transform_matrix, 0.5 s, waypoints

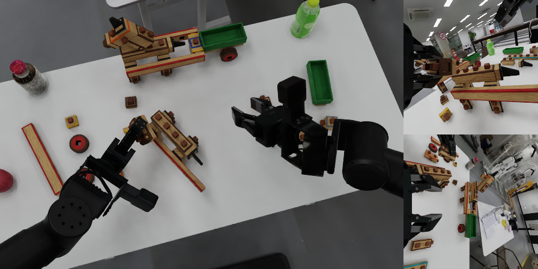R 503 -124 227, 73 39 -56, 28 -92 -26, 49. L 536 129 180, 72 -58 -39, -8 49 -87, 31. Camera 239 46 1045, 27 -7 -96, -25 -97 0
right matrix: 0.622 0.284 0.729 0.503 -0.032 -0.922 0.386 -0.124 0.782 -0.263 -0.565 0.227; gripper: 0.049
left matrix: -0.691 -0.076 0.719 0.536 -0.654 0.489 -0.577 0.129 -0.308 -0.869 -0.388 0.180; gripper: 0.031

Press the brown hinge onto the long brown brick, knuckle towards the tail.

right matrix: 0.622 0.285 0.729 0.503 -0.031 -0.922 0.387 -0.124 0.782 -0.263 -0.565 0.227; gripper: 0.050
left matrix: -0.707 -0.332 0.625 0.566 -0.548 0.815 -0.188 0.110 -0.447 -0.475 -0.758 0.192; gripper: 0.000
